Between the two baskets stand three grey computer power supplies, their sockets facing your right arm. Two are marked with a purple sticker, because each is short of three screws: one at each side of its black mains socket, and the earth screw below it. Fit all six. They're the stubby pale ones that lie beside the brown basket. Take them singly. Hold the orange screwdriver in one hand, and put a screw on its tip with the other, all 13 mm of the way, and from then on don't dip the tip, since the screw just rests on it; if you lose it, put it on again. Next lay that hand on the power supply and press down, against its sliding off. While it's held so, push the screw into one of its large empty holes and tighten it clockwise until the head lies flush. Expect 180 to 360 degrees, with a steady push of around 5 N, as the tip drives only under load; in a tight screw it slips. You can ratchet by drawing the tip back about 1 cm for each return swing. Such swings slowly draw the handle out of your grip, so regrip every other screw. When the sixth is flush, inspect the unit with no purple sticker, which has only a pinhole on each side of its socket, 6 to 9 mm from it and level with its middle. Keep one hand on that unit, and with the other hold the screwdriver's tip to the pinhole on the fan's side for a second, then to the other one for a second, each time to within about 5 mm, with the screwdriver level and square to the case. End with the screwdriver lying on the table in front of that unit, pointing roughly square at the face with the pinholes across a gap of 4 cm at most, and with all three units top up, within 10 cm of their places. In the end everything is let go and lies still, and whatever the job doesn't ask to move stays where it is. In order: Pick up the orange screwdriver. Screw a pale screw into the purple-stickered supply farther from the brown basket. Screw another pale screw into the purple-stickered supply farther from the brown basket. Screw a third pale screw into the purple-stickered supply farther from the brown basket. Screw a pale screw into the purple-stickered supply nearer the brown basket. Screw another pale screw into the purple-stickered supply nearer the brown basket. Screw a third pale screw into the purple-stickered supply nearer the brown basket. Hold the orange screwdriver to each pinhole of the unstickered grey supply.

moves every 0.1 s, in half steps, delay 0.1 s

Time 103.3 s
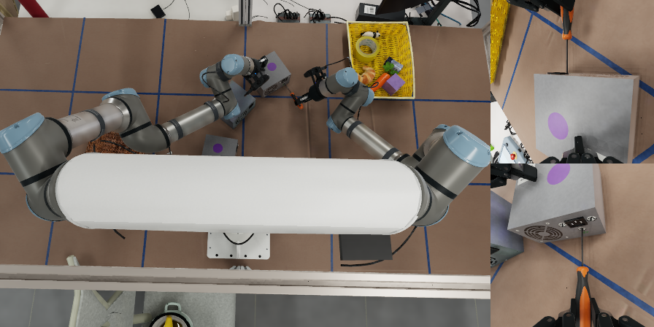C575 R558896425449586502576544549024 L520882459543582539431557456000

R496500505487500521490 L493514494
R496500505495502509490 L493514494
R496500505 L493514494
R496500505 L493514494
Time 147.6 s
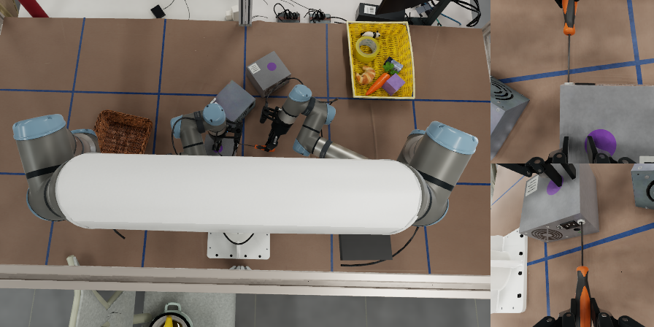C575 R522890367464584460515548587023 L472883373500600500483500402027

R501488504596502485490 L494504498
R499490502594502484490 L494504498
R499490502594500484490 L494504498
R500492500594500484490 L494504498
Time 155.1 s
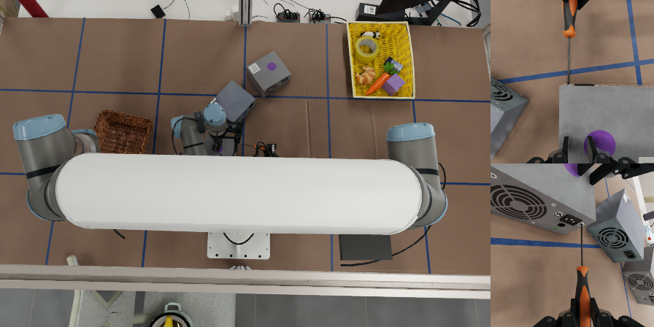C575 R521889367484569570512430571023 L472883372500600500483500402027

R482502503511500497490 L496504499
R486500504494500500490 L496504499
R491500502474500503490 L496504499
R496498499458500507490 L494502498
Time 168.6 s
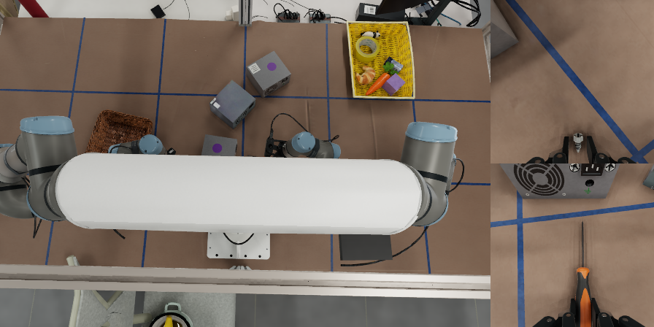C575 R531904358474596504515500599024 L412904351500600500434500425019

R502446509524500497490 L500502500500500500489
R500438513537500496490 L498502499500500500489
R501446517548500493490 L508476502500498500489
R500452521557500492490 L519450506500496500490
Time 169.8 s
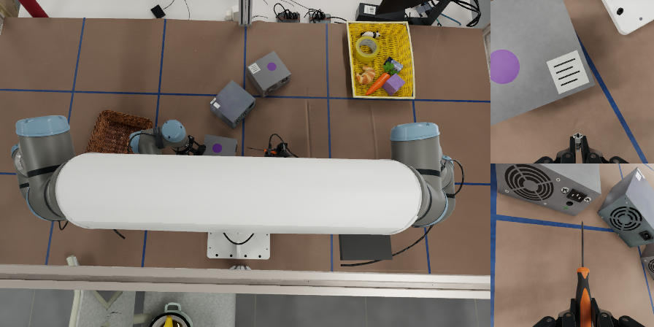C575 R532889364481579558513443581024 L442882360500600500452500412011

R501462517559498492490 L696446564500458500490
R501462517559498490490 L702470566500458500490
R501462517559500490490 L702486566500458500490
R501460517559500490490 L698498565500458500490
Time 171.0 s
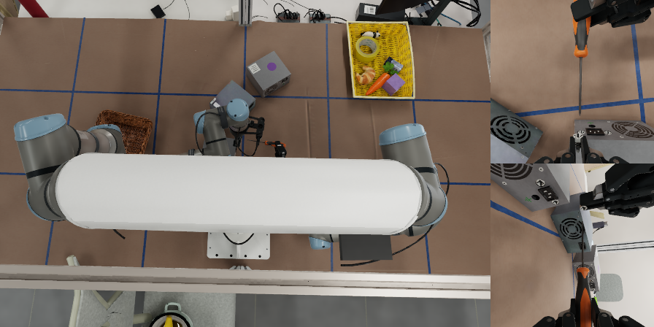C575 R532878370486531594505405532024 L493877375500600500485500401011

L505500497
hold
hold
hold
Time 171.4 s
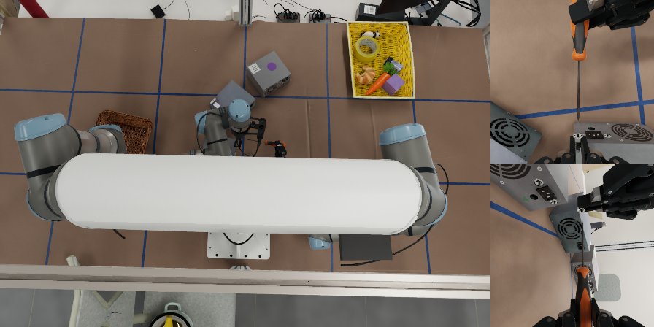C575 R532878370486530594506405531024 L494878374500600500485500401011

L511498499
L520498497
L526498497
L528498496
L526500497
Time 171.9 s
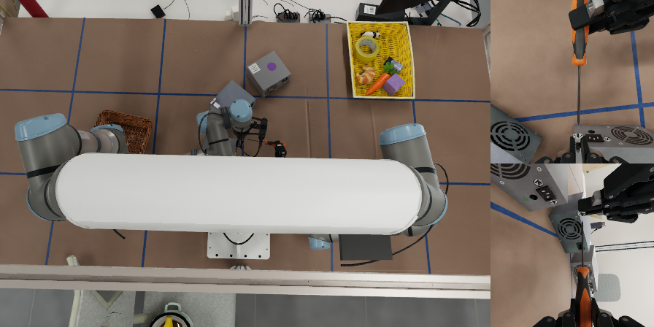C575 R532878370486530594505405531024 L496877374500600500484500401011

L524500497
L522500496
L522500496
L522500496
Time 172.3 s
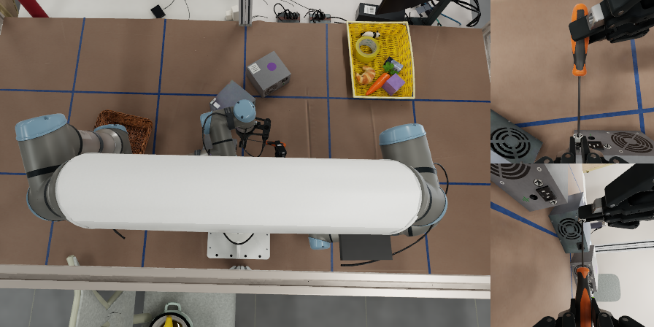C575 R532878370486530594505405531024 L499877374500600500484500401011

L522502496
L518502497
L513500498
L509500498
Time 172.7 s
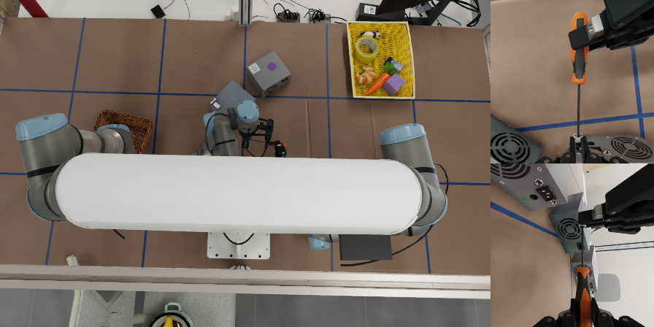C575 R532878370486530594505405531024 L501877373500600500485500401011

L504500499
hold
hold
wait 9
L502498499500500500516
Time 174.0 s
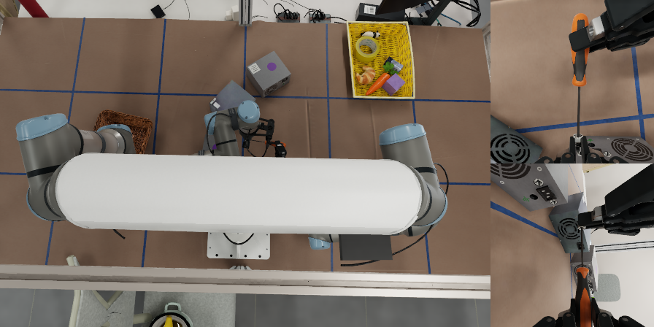C575 R532878370486530594505405531024 L502878373500600500485500401011

L502498499500500500516
L498498499500500500516
L494496500500500500516
R498504499 L466496502500500500506
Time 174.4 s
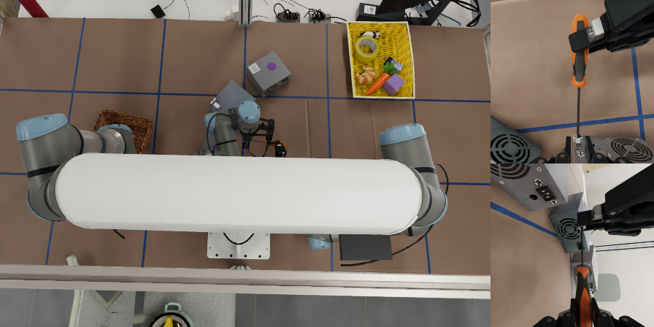C575 R532878370486530594505405531024 L502877373500600500485500401024

R497508497498500499490 L440494505
R493530490489500501490 L393502502
R491550483481500501490 L359506498
R484582468466500502490 L342516491
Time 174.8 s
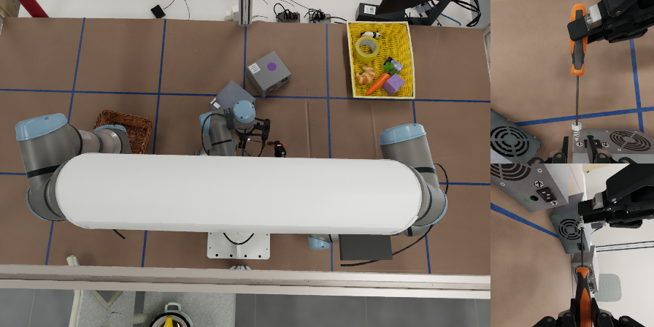C575 R532879370486531594506405532024 L496877373500600500485500401027

R479606458457500504490 L335522487
R476610455455500505490 L362522487
R473606459455500505490 L391520489498502499500
R472578473468500503490 L426518491
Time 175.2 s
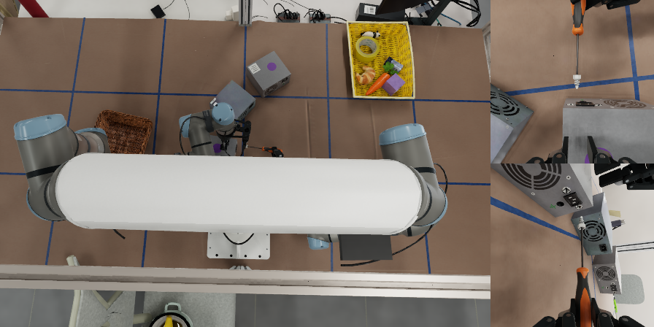C575 R529890365485545588507412547024 L478880372500600500485500401027

R471552485479498502490 L454518495
R476526497491498502490 L470518495
R480508503 L480518496
R488502505 L487514496
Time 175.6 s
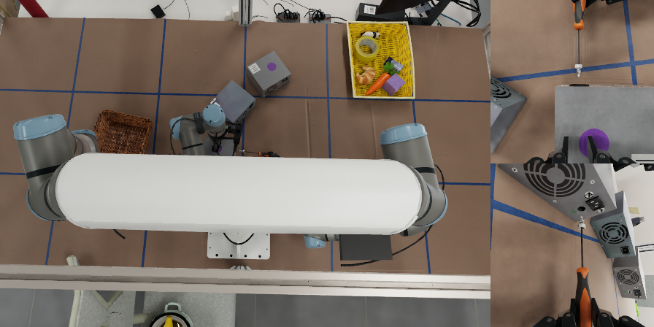C575 R526897363484554582508417556024 L471882371500600500484500401027

R493500504 L491512495
R497500503 L493510496
L495506496
L496504499
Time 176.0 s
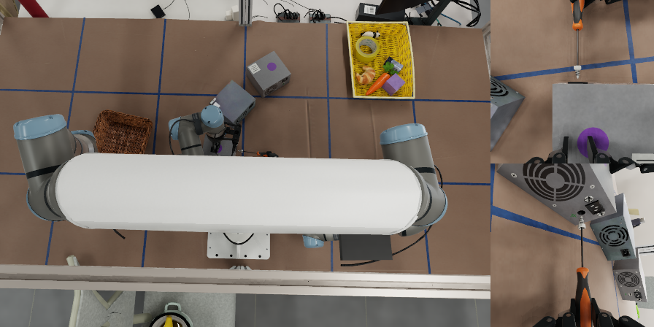C575 R524897363483554582509418556024 L470883370500600500484500401027

L496504499
L496504499
L496502499
L496502499
L496502499
L496502499
L496502499
L496502499
L496502499
L496502499
R483500501501502498490 L496504499
R465498504 L494504498
R463500506 L494504498
R465500506 L494504498
R474500505 L496504499
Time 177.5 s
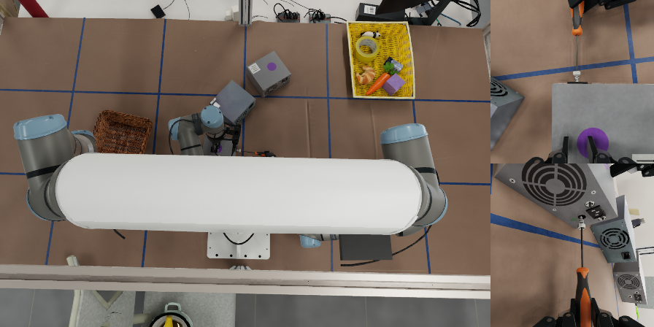C575 R521897364484554583508417556024 L470883370500600500484500401027

R480500505 L497504497
R482500503498500501490 L497504497
R483498501493500502490 L497504497
R488498499480500505490 L497504497
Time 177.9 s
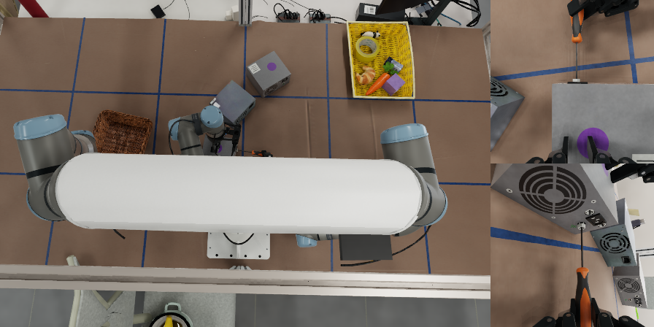C575 R519897364484554583508417556024 L470883370501600500484500401027

R493498496465500506490 L497504497
R494494492445500511490 L497504497
R495492490428500512490 L497504497
R495492490421500514490 L497504497
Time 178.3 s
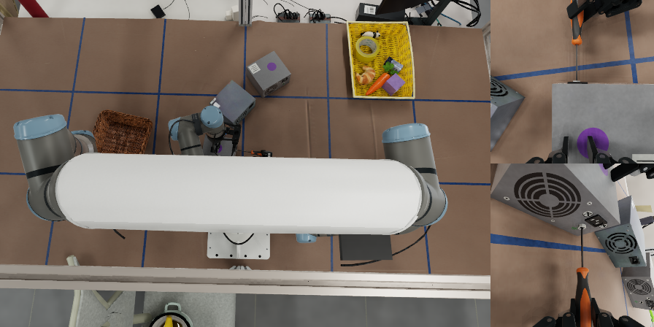C575 R518897364483564575510425566024 L470883370500600500484500401027

R495492490419500514490 L497504497
R494492492421500514490 L497504497
R494490492423500515490 L497504497
R493490494423500515490 L497504497
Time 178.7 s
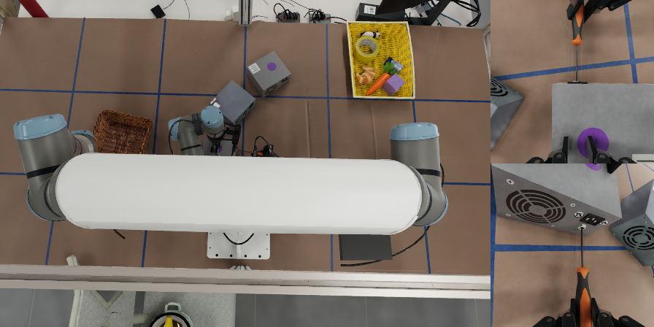C575 R518897364479586547513455588024 L470883370500600500484500401027

R493490494423500515490 L497504497
R495490496423498513490 L497504497
R495492496423498513490 L497504497
R494492498425498513490 L497504497
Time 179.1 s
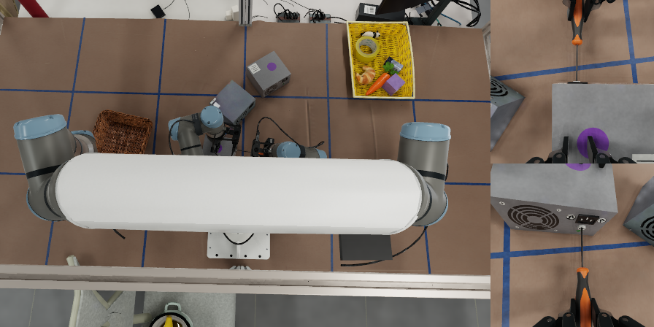C575 R518897363475594521515483597024 L470883370500600500484500401027

R494492498425500513490 L497504497
R494492498425500513490 L497504497
R494490498423500515490 L497504497
R497490497423500515490 L497504497
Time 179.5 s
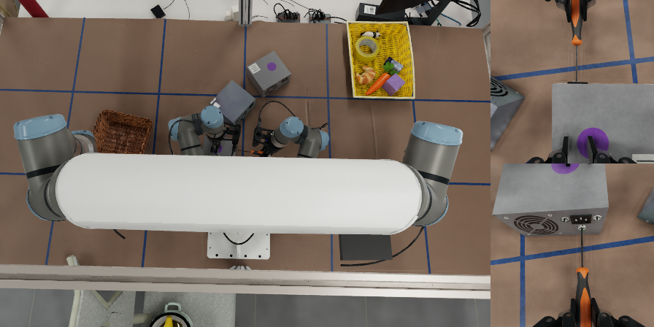C575 R517897363470595490515515598024 L470883370500600500484500401027

R496490499423500515490 L497504497
R496490499425500513490 L497504497
R496490499425500513490 L497504497
R497492497430500513490 L497504497
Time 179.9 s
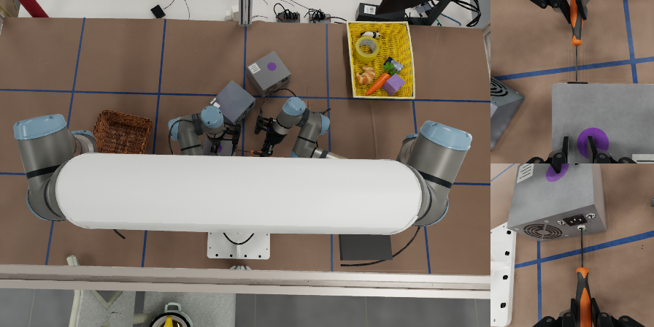C575 R517897362465585461513546588024 L470883370500600500484500401027

R497494497434500512490 L497504497
R497498497456500508490 L497504497
R496500499478500504490 L497504497
R509502498496500501490 L497504497
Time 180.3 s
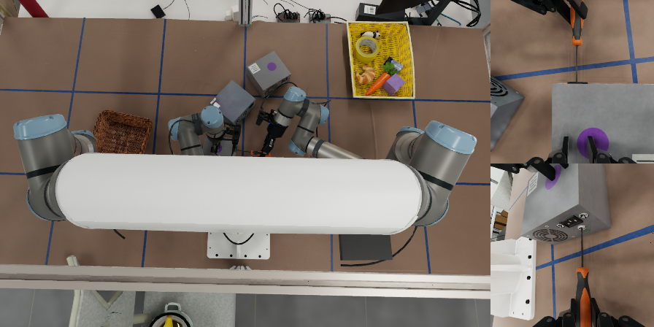C575 R517897362461569439511569572024 L470883370500600500484500401027

R520504497506500500490 L497504497
R521502498526500495490 L497504497
R521500500544500492490 L497504497
R516496503568500489490 L497504497
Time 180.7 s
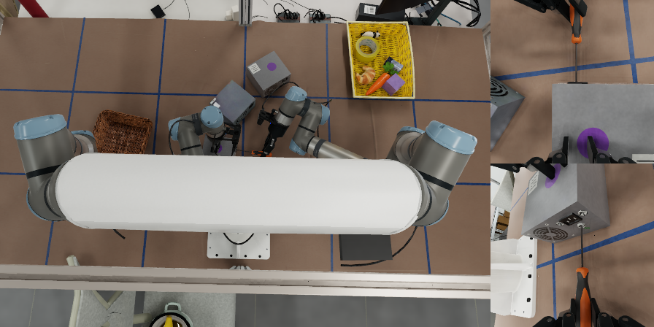C575 R519897362461573443511565576024 L470883370500600500484500401027

R510490507587500486490 L497504497
R507488506596500485490 L497504497
R504488507598500485490 L497504497
R503488505598500485490 L497504497
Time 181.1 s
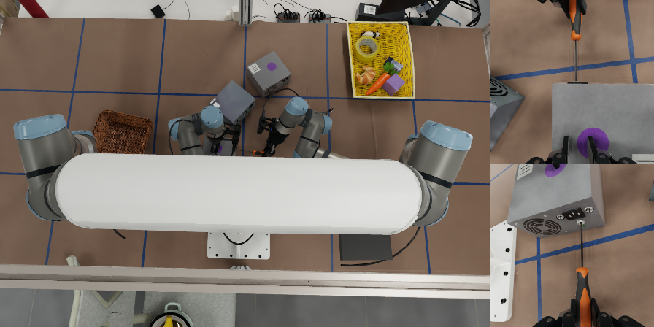C575 R520897362466588468514538591024 L470883370500600500484500401027

R501490504596500486490 L497504497
R501490502594500486490 L497504497
R499490502594500486490 L497504497
R500490500594500486490 L497504497
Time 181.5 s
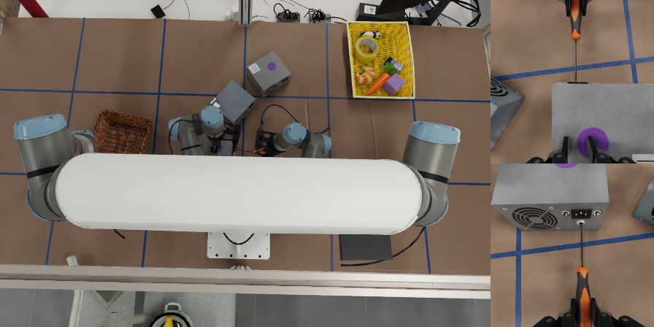C575 R520897363471596506515498599024 L470883370500600500484500401027

R501490498594500486490 L497504497
R501490496594500486490 L497504497
R501490496594500486490 L497504497
R500490494594500486490 L497504497
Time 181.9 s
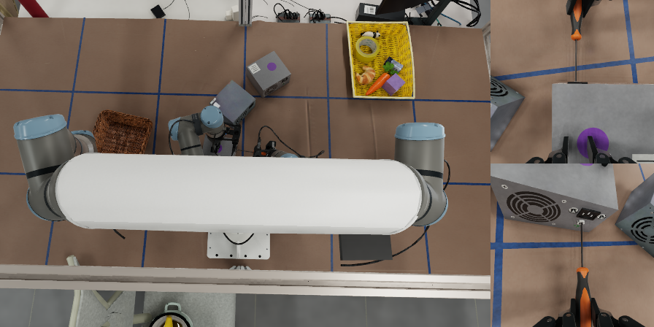C575 R520897363478585547513455588024 L470883370500600500484500401027

R502494494594500486490 L497504497
R499496496587500486490 L497504497
R494498498581500488490 L497504497
R485498500557500492490 L497504497
